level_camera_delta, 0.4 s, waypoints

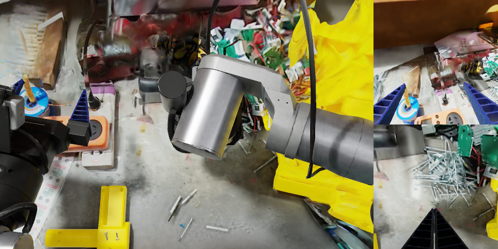R 36 779 265, 0 97 24, 100 0 1, 4. L -219 643 304, 16 26 95, 99 2 -17, 103. Camera 835, 0 94 35, 100 0 0

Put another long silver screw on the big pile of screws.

R520511583500506501496
